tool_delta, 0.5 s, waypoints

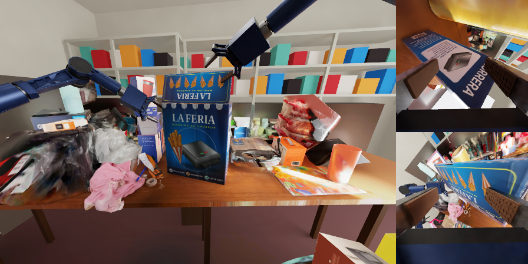R 58 -71 513, -65 49 58, 74 57 35, 75. L -188 97 642, 67 59 46, 24 -75 61, 75. Base. Camera 401, 0 28 96, 100 1 0

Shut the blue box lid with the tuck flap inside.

R518517518493500511499 L500500500500500501500 B500500499
